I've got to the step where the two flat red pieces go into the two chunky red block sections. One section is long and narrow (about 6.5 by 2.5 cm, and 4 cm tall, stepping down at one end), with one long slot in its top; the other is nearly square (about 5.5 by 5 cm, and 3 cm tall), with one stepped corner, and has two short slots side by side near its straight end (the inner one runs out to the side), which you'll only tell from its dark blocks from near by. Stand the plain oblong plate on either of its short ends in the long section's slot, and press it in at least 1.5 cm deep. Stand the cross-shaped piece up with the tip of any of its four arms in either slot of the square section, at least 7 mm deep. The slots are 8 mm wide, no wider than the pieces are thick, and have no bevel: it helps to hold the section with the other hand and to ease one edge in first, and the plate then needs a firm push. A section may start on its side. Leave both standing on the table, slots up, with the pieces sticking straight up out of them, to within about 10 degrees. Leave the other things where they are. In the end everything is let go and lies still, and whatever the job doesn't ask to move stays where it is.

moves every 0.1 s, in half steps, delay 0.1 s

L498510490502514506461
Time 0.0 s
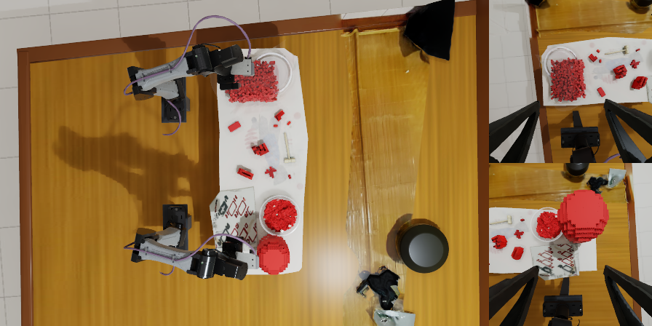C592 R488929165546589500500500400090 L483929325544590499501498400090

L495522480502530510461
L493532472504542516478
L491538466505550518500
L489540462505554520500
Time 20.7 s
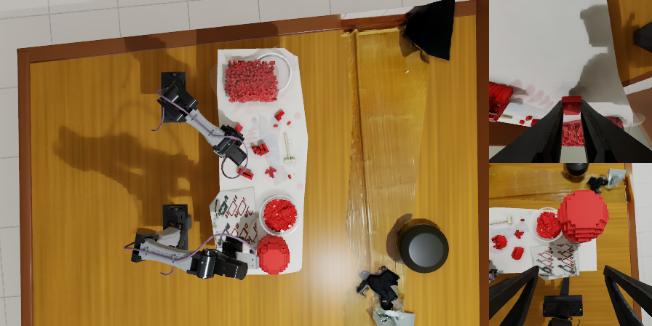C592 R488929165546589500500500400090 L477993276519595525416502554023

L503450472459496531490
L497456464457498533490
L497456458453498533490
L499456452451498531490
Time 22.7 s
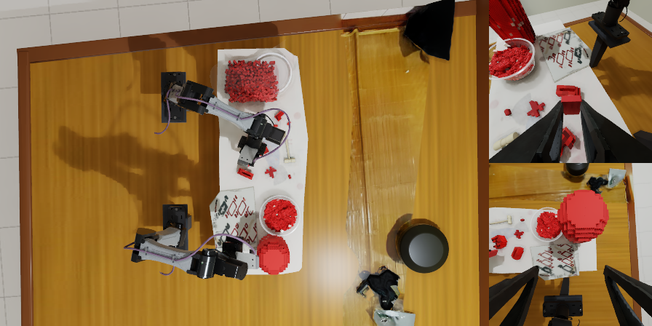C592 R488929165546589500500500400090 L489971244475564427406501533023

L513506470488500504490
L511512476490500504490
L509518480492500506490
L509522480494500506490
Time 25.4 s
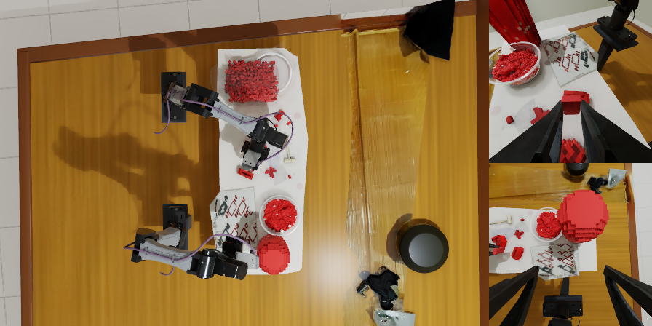C592 R488929165546589500500500400090 L491974240475560424405503532023

L498502494
L500502496
L502498496
L502496496
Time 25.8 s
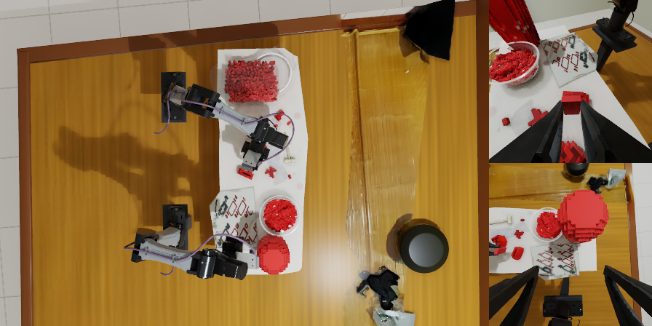C592 R488929165546589500500500400090 L491975239474559423405501533023

L502496498
L502496498
L494498486500504496490
L485500478502506496490
L483500476502508496490
L487504478502508496490
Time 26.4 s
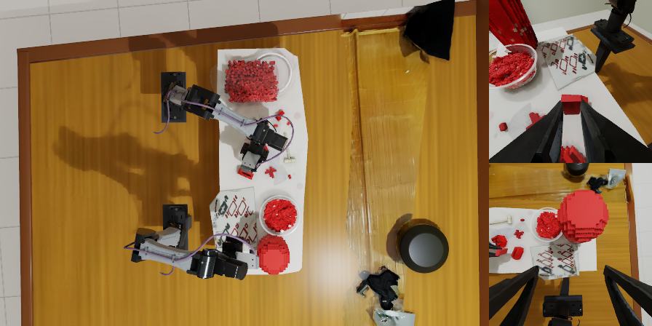C592 R488929165546589500500500400090 L489975237472558424406501535023

L498506484
L502508486502504498490
L502510486
L504512488504502498490
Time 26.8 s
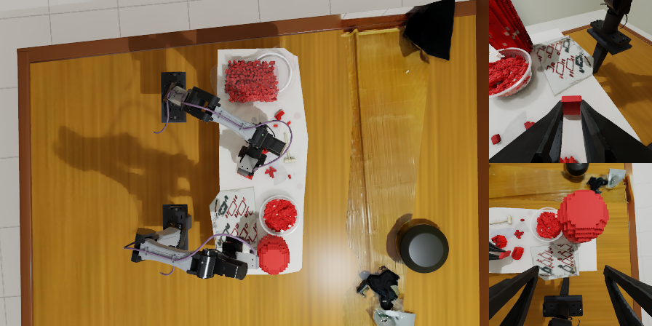C592 R488929165546589500500500400090 L487976235469558425408501538023

L502514490504502500490
L506514492
L506510496
L506506498
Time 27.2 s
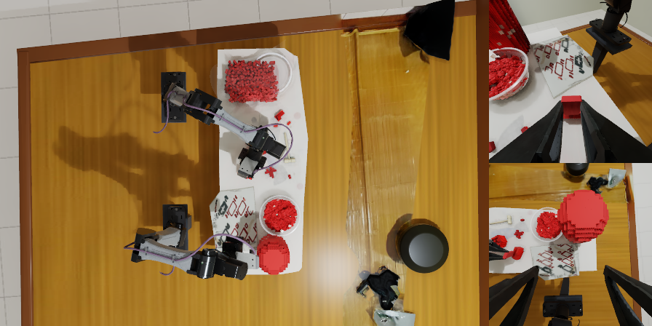C592 R488929165546589500500500400090 L486977233467558426408499540023

L506502500
L506502500
L506502500
L506502500
L506502500
L506502500
L506502500
L506502500
L504502500
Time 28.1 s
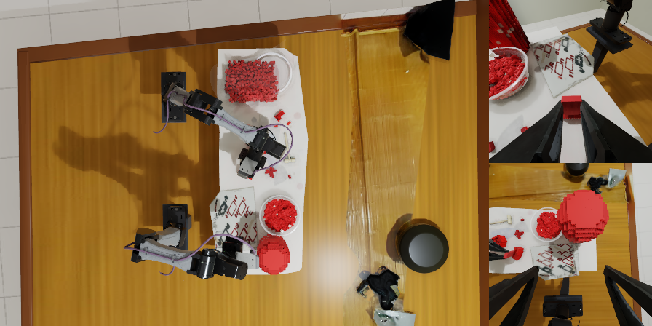C592 R488929165546589500500500400090 L487978233468559426408500540023

hold
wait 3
L500502500498500502490
L502504502496502502490
L502508502
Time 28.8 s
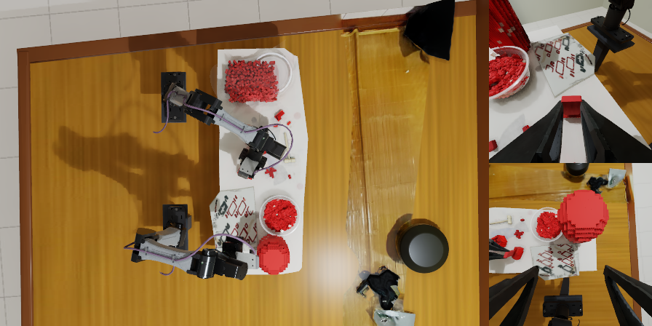C592 R488929165546589500500500400090 L487978233468560426408500540023

L500510502
L498514504498502502490
L498518506
L496516506
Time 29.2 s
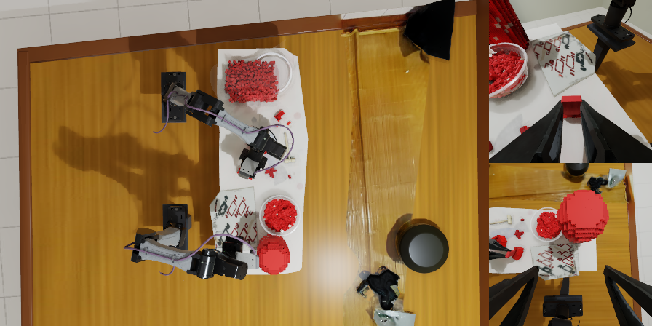C592 R488929165546589500500500400090 L488980233467560427408499540023

L496516508500502500490
L494518510502500500490
L492520512504500502490
L492522514506500502490
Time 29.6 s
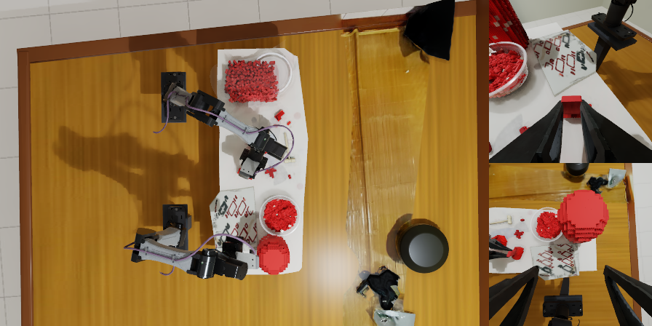C592 R488929165546589500500500400090 L488981232468560426408500540023

L490522514506500502490
L490520512506500502490
L490520510506500502490
L488520508506500504490
L488520506506500502490
L490518504
L490518504
L488516502
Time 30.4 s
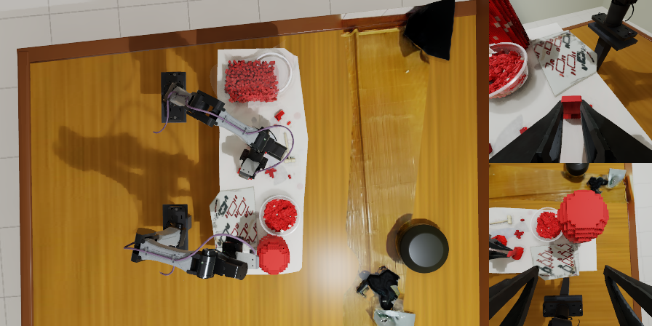C592 R488929165546589500500500400090 L488981232468560426408500540023

L490516504
L490514506
L490516508
L490514508
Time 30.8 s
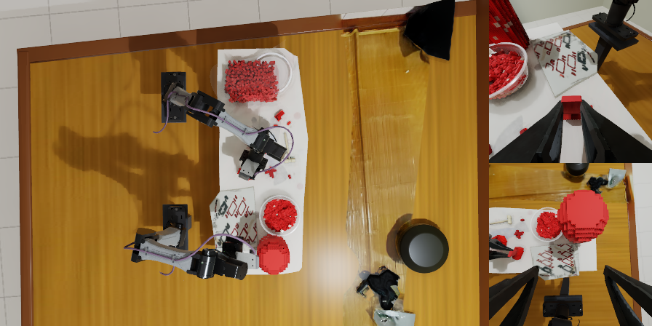C592 R488929165546589500500500400090 L488981231468560426408500540023

L488516508
L490514508
L490514508
L490514508
L488516508
L488516508
L490514508
L492506508502500502490
L494500506
L498492506500500500490
L500484506
L504476504498500500490
L506468502496500498490
L508466512496498498490
L507468522496496498490
L505470522494496498490
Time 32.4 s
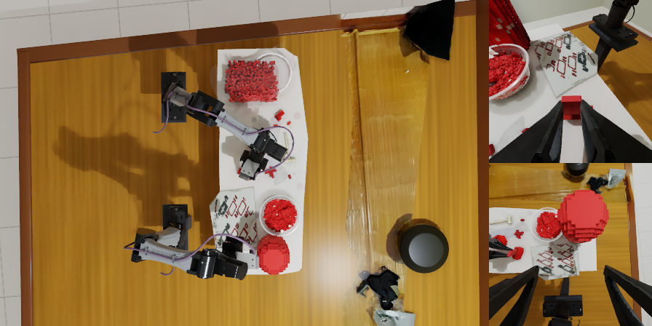C592 R488929165546589500500500400090 L488980231468560426408500539023

L507468526494494496490
L503468526494494496490
L501468526494494496490
L501470520494496496490
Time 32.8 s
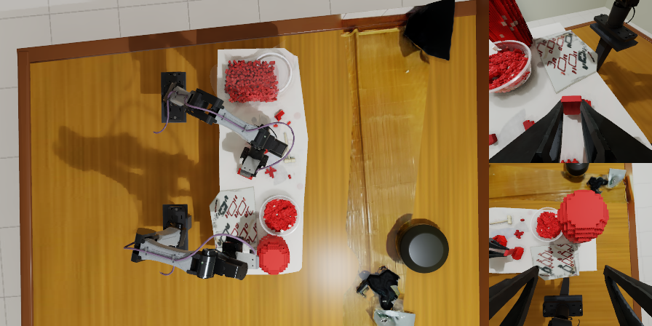C592 R488929165546589500500500400090 L489979235470560426407499536023

L503472518494496496490
L503472518492496496490
L503472522492496496490
L503468522492496496490
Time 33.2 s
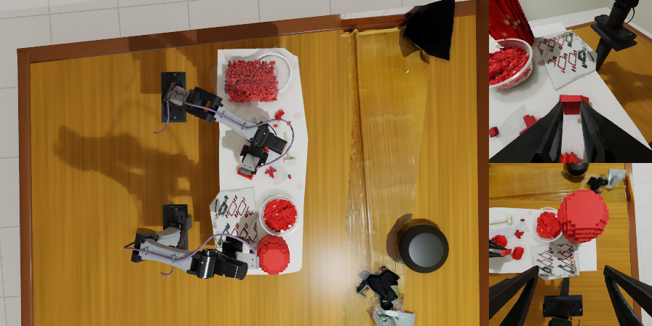C592 R488929165546589500500500400090 L489979237471560425406499535023

L502468514492498496490
L500470508492500496490
L496474506492500496490
L496474506492500496490
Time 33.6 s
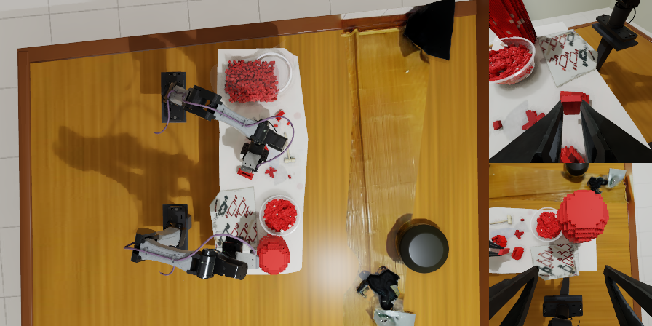C592 R488929165546589500500500400090 L490978238473560425406499533023

L496474506492500496490
L498472504492500496490
L500472504492500496490
L500474504492500496490
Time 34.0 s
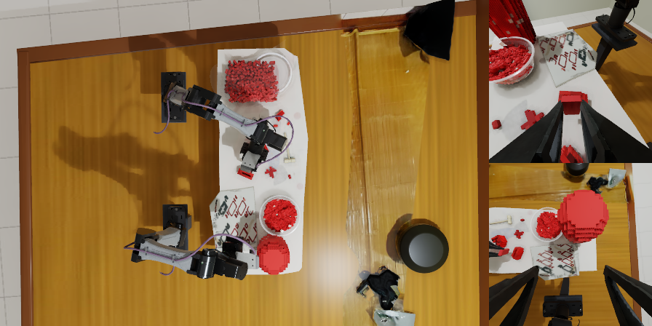C592 R488929165546589500500500400090 L490978239473560424406499533023

L500480502494500498490
L498482502494502498490
L498482502494502498490
L498482502494502498490
L498482502494500498490
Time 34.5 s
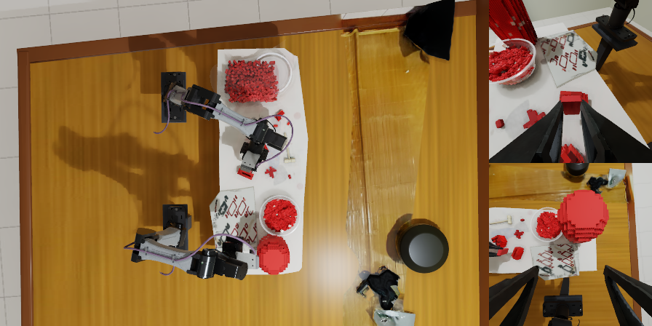C592 R488929165546589500500500400090 L490977239474560424406500533023

L498482502494500498490
L498482502
L498486500
L498488500
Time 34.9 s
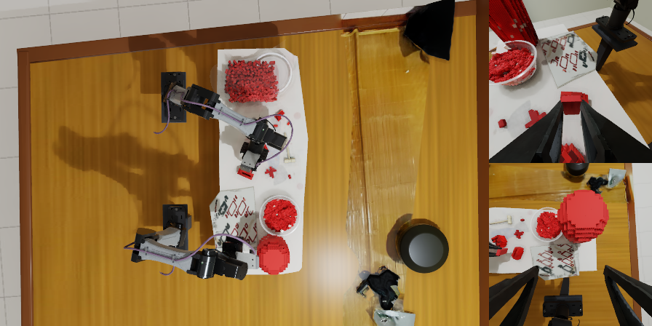C592 R488929165546589500500500400090 L490976239474559424406501533023

L498488500
L498488500
L498488502
L498488502
L498490502
L498492502
L496494500
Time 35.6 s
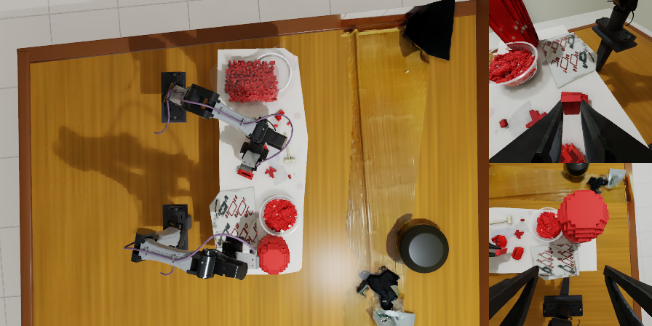C592 R488929165546589500500500400090 L490976239474559423406501533023

L496494500
L496496500
L498496500
L498496500
L494494490498506500490
L487492482498510500490
L489492480498510498490
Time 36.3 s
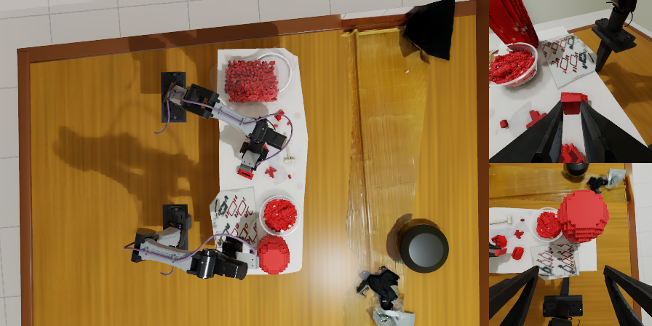C592 R488929165546589500500500400090 L490975239474558423406502533023

L491498478500510500490
L489506476500508502490
L491512476500508504490
L491520478502508504490
